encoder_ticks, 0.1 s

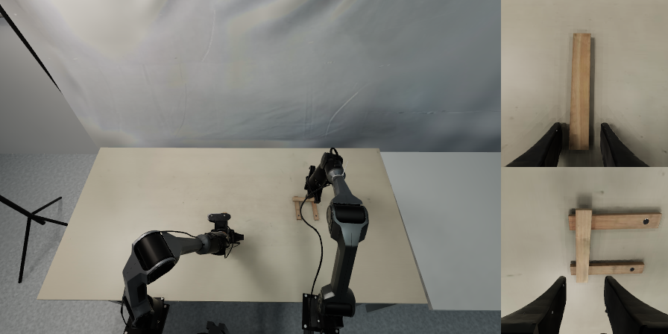R joints -4 124 -96 12 69 81, 425 -283 79, -1 20 -98, -100 2 1, 38. L joints -54 111 -49 54 27 -102, 272 67 13, 45 2 -89, 1 -100 -2, 36. Camera -99 -50 1043, 56 1 -83, 0 -100 -1
2001,3456,957,2188,2830,2972,38,1439,3308,1488,2668,2360,892,36

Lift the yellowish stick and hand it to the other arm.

2001,3456,957,2188,2830,2972,38,1436,3312,1491,2679,2360,883,35
